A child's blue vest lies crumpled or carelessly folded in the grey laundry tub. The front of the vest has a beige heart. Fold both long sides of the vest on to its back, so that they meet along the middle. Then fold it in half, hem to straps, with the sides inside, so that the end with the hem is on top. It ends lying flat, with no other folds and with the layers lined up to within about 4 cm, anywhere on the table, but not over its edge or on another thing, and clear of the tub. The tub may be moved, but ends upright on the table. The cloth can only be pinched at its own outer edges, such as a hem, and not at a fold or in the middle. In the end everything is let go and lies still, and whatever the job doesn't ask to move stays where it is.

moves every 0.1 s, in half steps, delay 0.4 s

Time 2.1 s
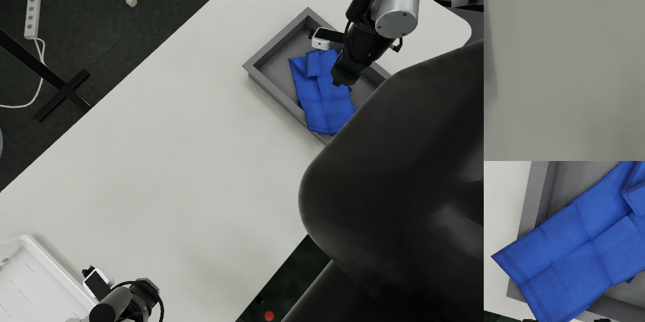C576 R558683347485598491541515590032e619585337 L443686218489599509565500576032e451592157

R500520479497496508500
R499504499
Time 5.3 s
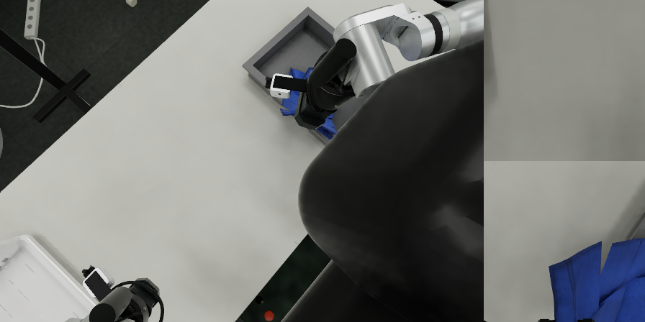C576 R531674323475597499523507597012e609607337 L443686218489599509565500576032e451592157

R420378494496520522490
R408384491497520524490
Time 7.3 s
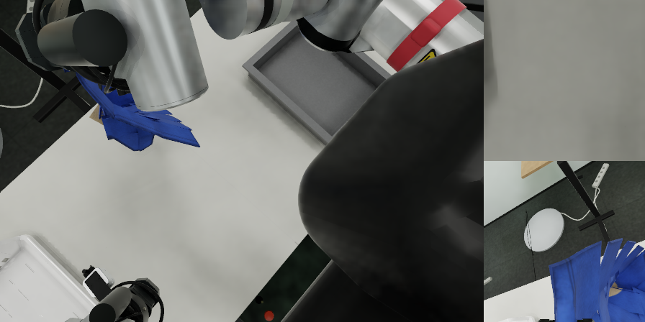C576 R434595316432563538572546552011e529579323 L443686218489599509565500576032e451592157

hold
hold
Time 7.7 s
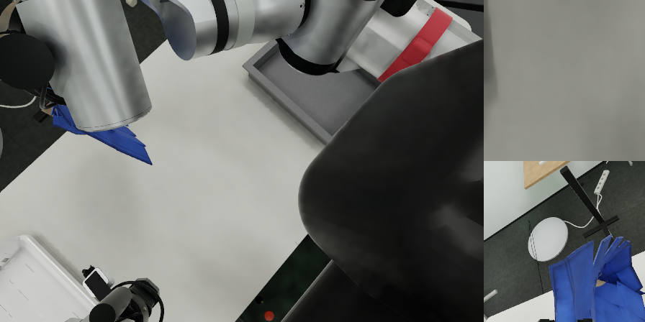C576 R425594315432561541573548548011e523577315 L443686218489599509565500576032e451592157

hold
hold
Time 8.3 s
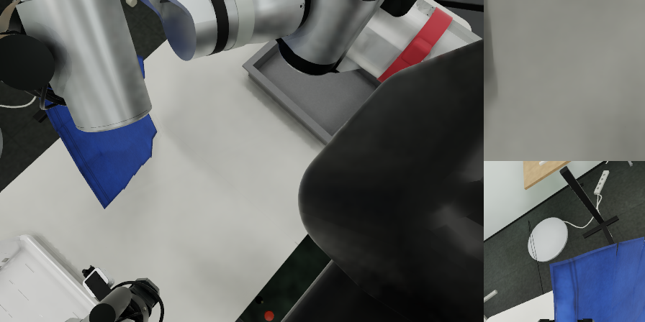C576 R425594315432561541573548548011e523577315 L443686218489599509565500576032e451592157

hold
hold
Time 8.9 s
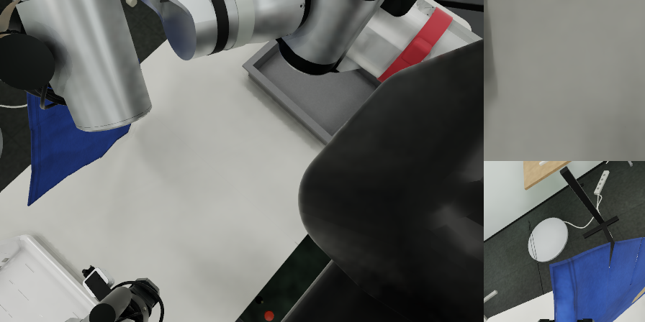C576 R425594315432561541573548548011e523577315 L443686218489599509565500576032e451592157

hold
hold
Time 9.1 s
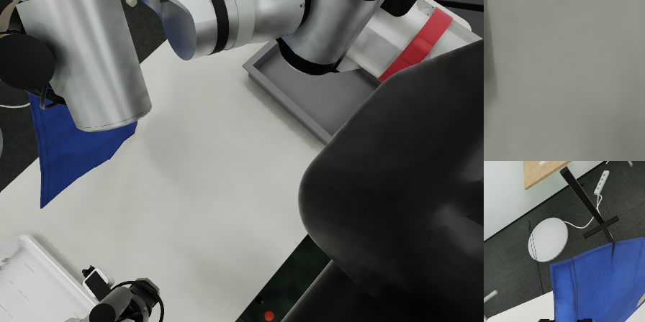C576 R425594315432561541573548548011e523577315 L443686218489599509565500576032e451592157

hold
hold
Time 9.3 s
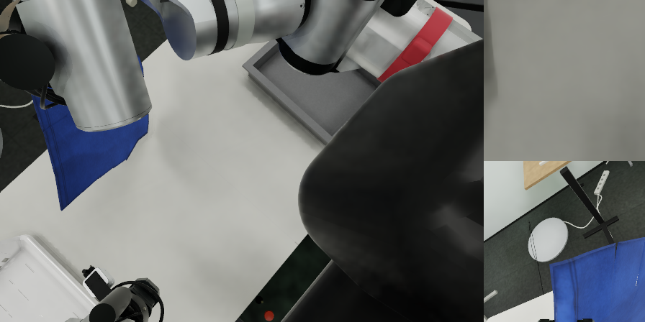C576 R425594315432561541573548548011e523577315 L443686218489599509565500576032e451592157

hold
hold
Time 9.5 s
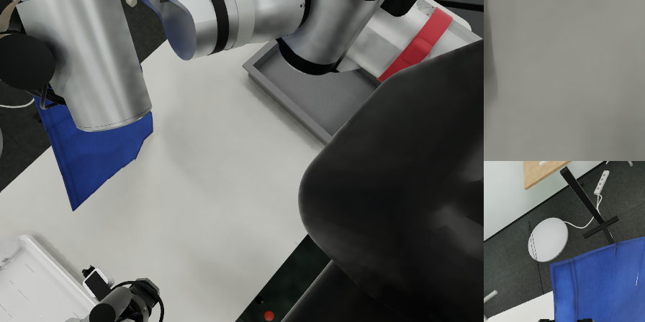C576 R425594315432561541573548548011e523577315 L443686218489599509565500576032e451592157

hold
hold
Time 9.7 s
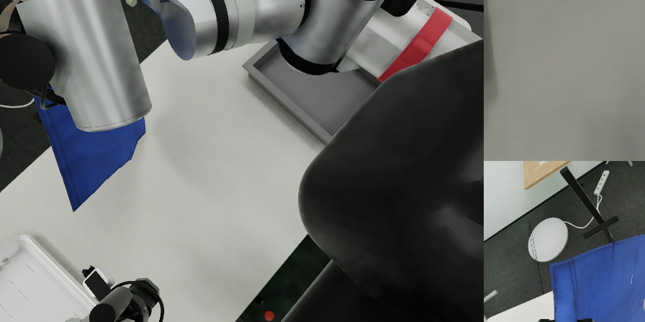C576 R425594315432561541573548548011e523577315 L443686218489599509565500576032e451592157

hold
hold
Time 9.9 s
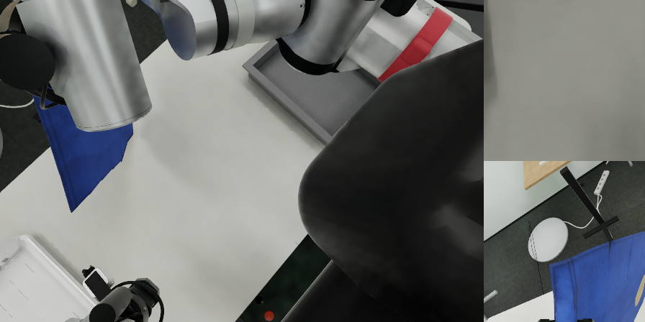C576 R425594315432561541573548548011e523577315 L443686218489599509565500576032e451592157

hold
hold
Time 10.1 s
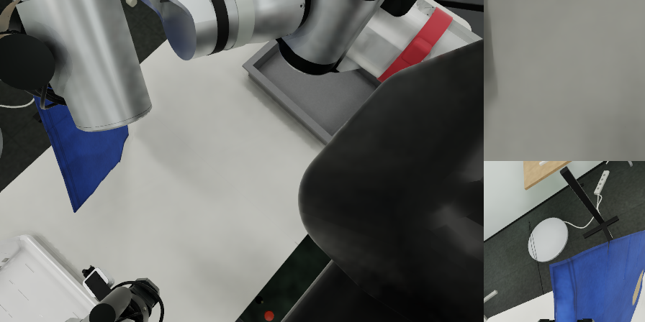C576 R425594315432561541573548548011e523577315 L443686218489599509565500576032e451592157

hold
hold
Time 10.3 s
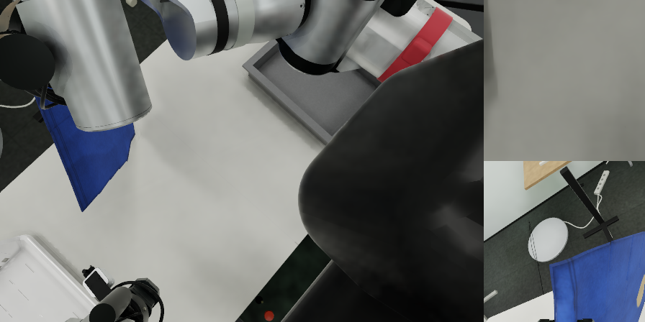C576 R425594315432561541573548548011e523577315 L443686218489599509565500576032e451592157

hold
hold
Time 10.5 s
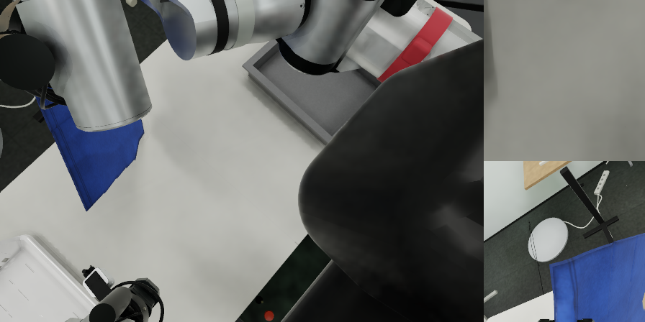C576 R425594315432561541573548548011e523577315 L443686218489599509565500576032e451592157

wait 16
R540544488497508497490
R580588479495518494490
R596616475495522488490
R598614477495522491490
R598612474495520491490
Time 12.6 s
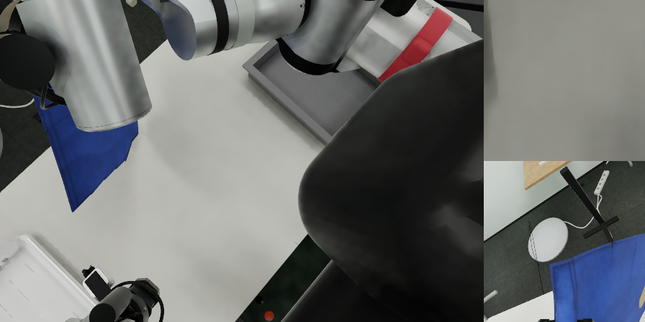C576 R427595314433561542573549547011e523579315 L443686218489599509565500576032e451592157

R599614476493522490490e519546515
R598612474493522493490e516536512
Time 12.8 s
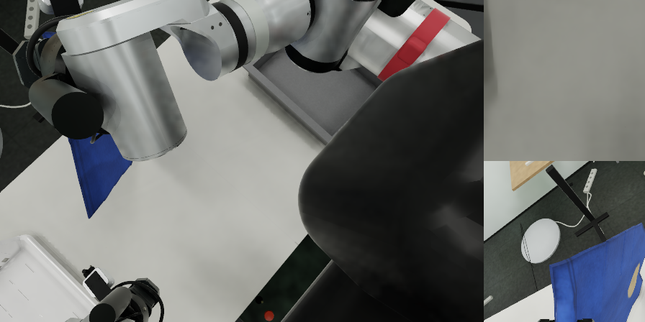C576 R436604312437563546578548540011e525584319 L443686218489599509565500576032e451592157

R599608476495520491490
R601610474493520493490
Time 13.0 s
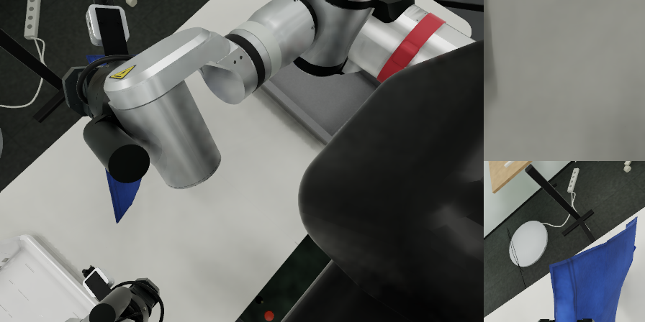C576 R446615309443565550582547532011e527590321 L443686218489599509565500576032e451592157

R598604477496522493490e497484500
R598602477496520493490e491492490
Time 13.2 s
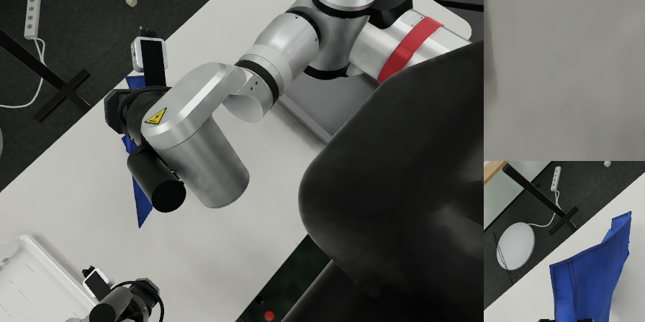C576 R456626306449568552585546523011e529594322 L443686218489599509565500576032e451592157

R595600474496518493490
R597604470489518494490
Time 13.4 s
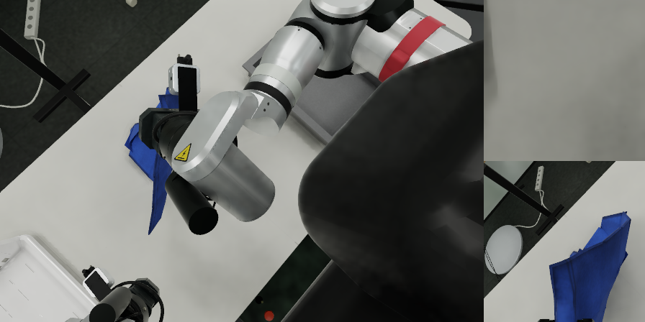C576 R466638303455571554588545514011e530595323 L443686218489599509565500576032e451592157

R599608467485520495490
R608616468479522495490e523564498
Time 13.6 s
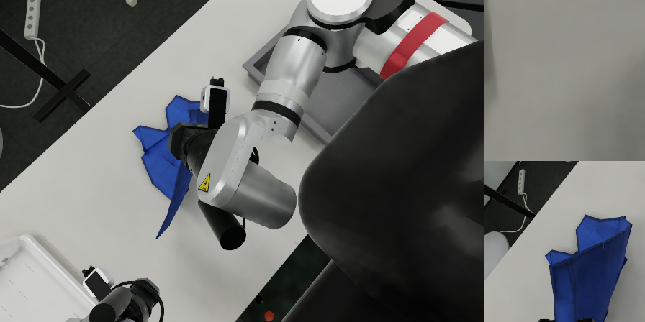C576 R476649301461573556590544505011e530595323 L443686218489599509565500576032e451592157

R614622465476522497490
R617622465475522499490
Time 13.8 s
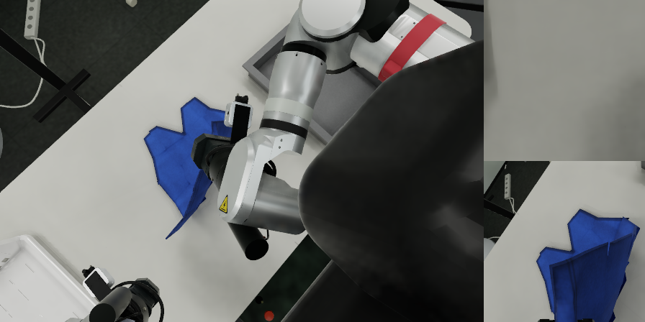C576 R486659298466575557590543497011e529597322 L443686218489599509565500576032e451592157

R619624465475522499490
R619624468475524499490
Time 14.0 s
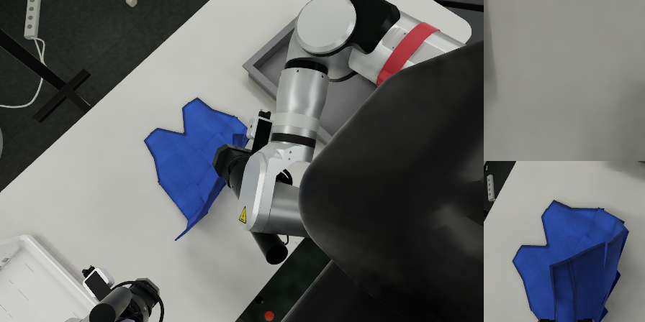C576 R496670295471579555590542487011e531604321 L443686218489599509565500576032e451592157

R621624467474524501490
R601600474480518502490
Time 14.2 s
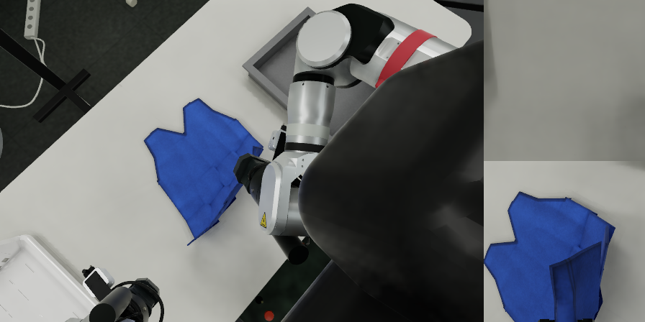C576 R507682292474583550588542475012e535611321 L443686218489599509565500576032e451592157

R585578480485514498490e599564497
R557556486489512499490e596554497
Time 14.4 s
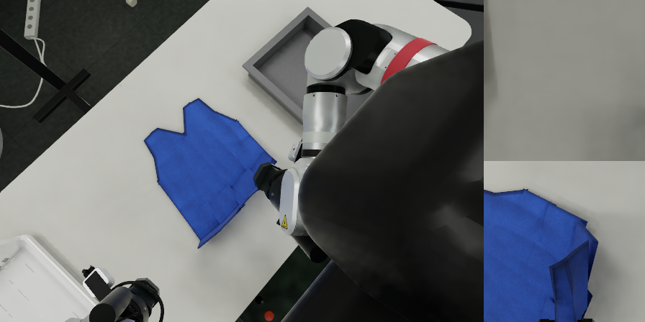C576 R518695288477587543585540464012e542619322 L443686218489599509565500576032e451592157

R554546489493512498490
R533528492496506498490
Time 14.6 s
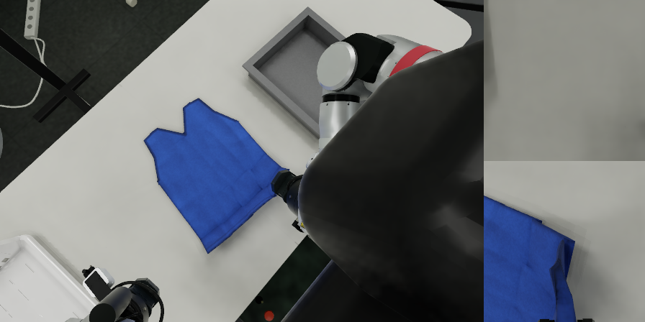C576 R528706285478590537580538454012e550627322 L443686218489599509565500576032e451592157

R520516495e547518495
R517512498e541514495
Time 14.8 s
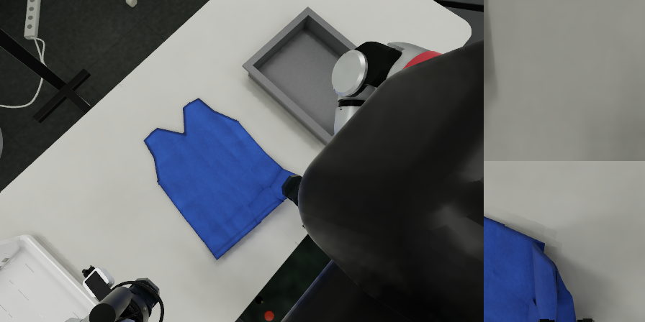C576 R534713283479592533578536450012e558632322 L443686218489599509565500576032e451592157

R520510498499504496490
R514508501
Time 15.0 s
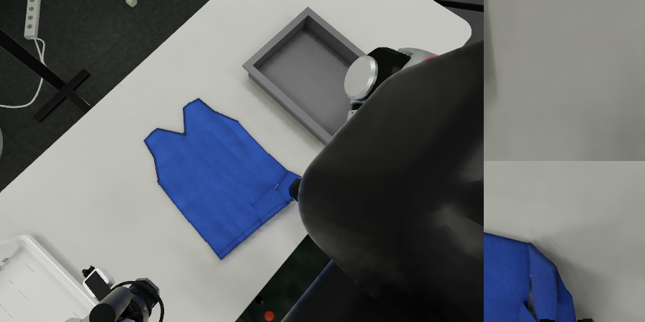C576 R538717282479592532576536446012e564635321 L443686218489599509565500576032e451592157

R510506502
R508506500
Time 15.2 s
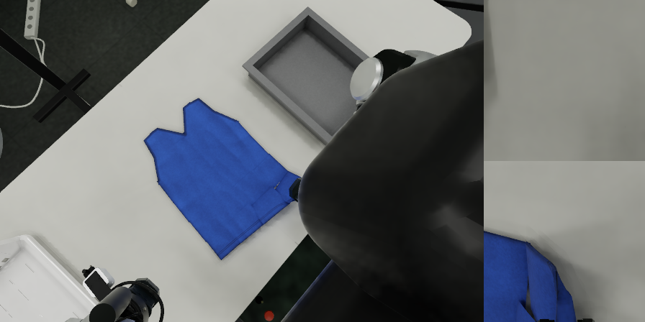C576 R538717282479592532576536446012e567636321 L443686218489599509565500576032e451592157

R510506499
R510504499
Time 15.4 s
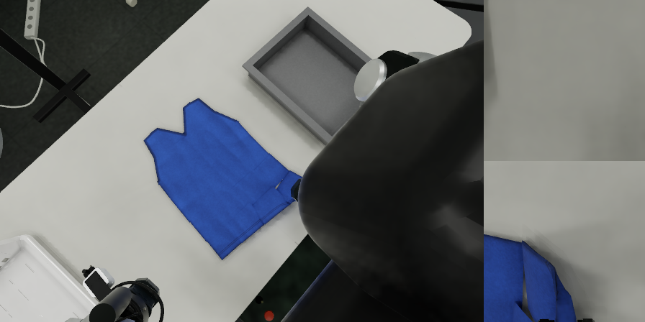C576 R539718282479593531576535446012e569637320 L443686218489599509565500576032e451592157

R510504499
R510504499
R509504498
R509506498
R509506498
R509504498
R509504498
R509504498
R509504498497500497521
R509504498497500497521
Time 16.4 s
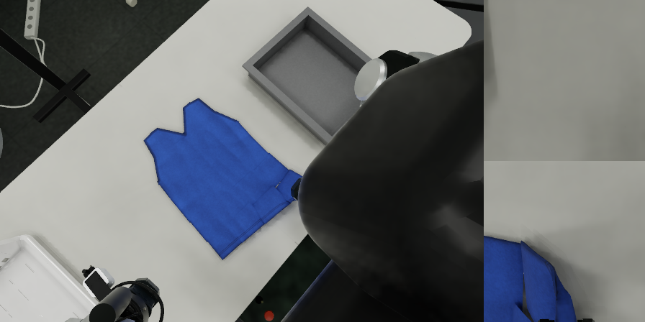C576 R539718282479593532576536446012e569637321 L443686218489599509565500576032e451592157

R506502500500500497515
hold
hold
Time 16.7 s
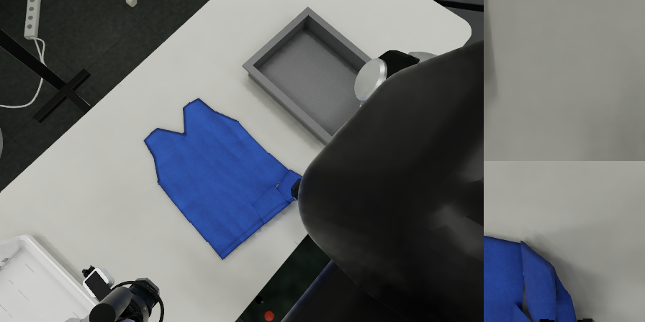C576 R539718282480593531576535445014e569637321 L443686218489599509565500576032e451592157

hold
hold
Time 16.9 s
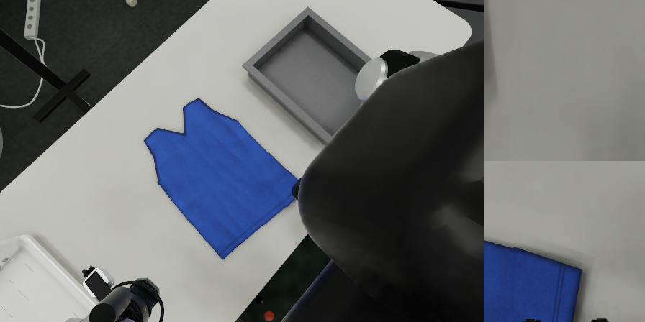C576 R540718282481593531576534445030e569637321 L443686218489599509565500576032e451592157

R483470520498480491500 L510522542
R467438541497460481500 L521546583500502500500
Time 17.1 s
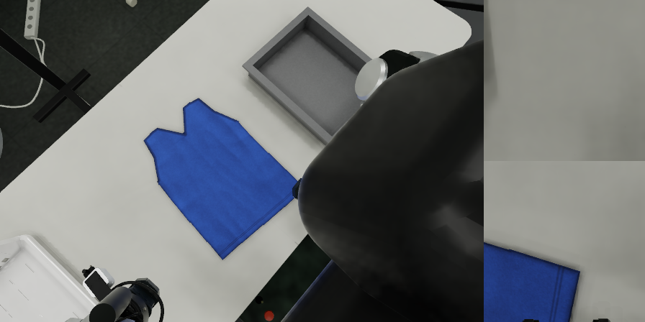C576 R541719282481593531577534445031e569637321 L443686218489599509565500576032e451592157

R445444568500446482500e486426569 L531556609503504497500
R439466576500438482500e497426559 L531556609501506499500
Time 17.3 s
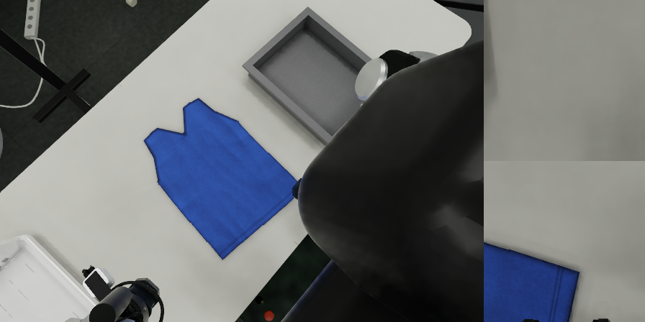C576 R541719282481593531577534445031e569636321 L443686218489599509565500576032e451593158

R440492586501434480500 L531556609501508499500
R430508593502428482500 L532556608501510499500
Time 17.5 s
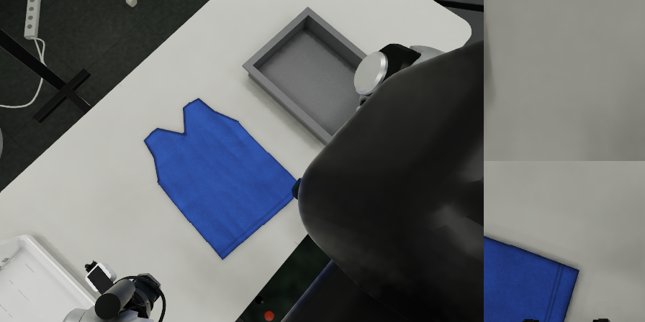C576 R540715283484595527584528454031e568633324 L444689223489599508565502576032e451599160

R428516600502424485500e483444526 L531556606501510499500
R430518598502422487500e488460516 L530556605501510499500
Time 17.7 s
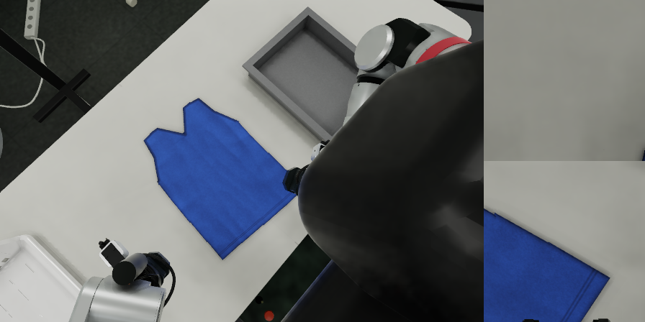C576 R534710289486596522595520475031e565625331 L446695234489599508566501575032e451611168

R431522597501420486500 L530554605501510499500
R428522600501418486500 L530554605500510500500
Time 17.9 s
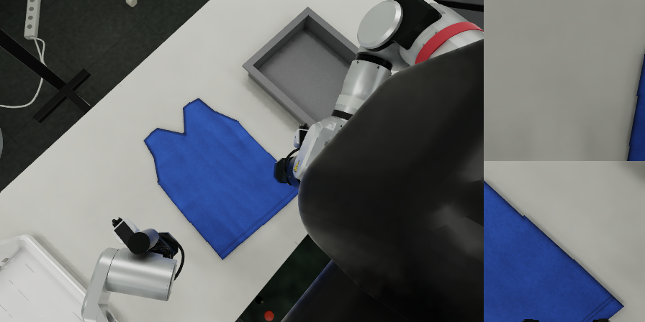C576 R529711297488598518599512501031e564618335 L449701244489599509569501573032e452621178

R450510564500450494500e482490498 L519532563
R472500528500484500500e501506499 L509508522
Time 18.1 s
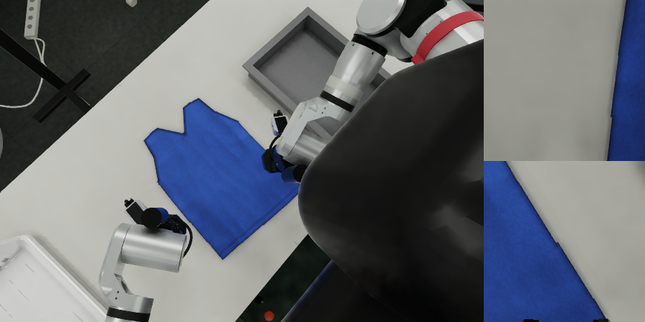C576 R522713305489598514595506529031e561613338 L452707255490599509571501570032e455627188

R496500504
hold
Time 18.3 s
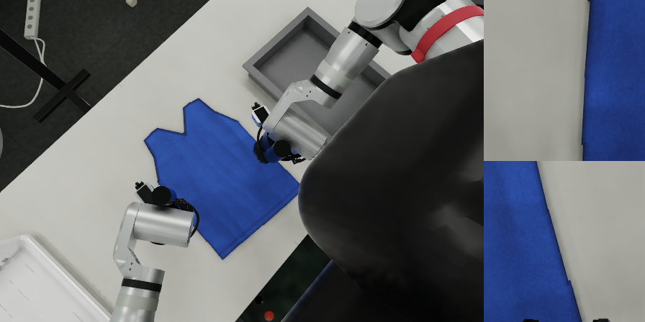C576 R517716314492599511583501555031e559610338 L455713265490599510574500568032e458631198

hold
hold
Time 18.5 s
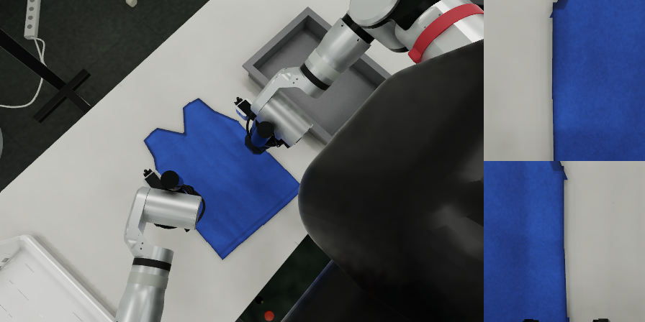C576 R512716319491599510574500567031e556608338 L457716271491599510575500566032e460633204

R500528497 L499528496
R499556496 L499558493
